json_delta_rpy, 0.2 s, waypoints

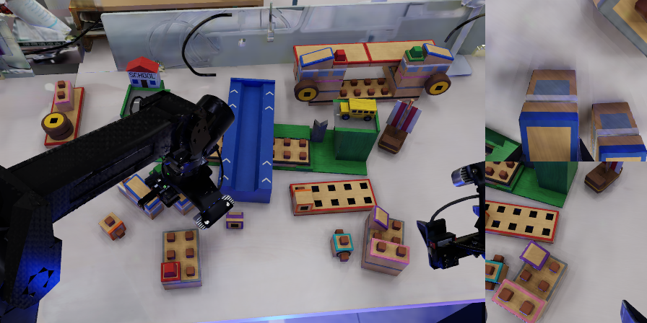R 258 -313 177, 68 17 -71, 25 -97 0, 85. L 387 106 51, 19 20 -96, -69 72 1, 31. Camera -2 0 710, 56 -2 -83, -2 -100 1

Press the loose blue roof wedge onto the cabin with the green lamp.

{"right": {"position": {"x": 0.1, "y": -0.1, "z": 0.2}, "grip": 0.99}, "left": {"position": {"x": -2.7, "y": -0.3, "z": -5.4}, "rotation": {"roll": -0.1, "pitch": 0.8, "yaw": 0.0}, "grip": 0.00}}
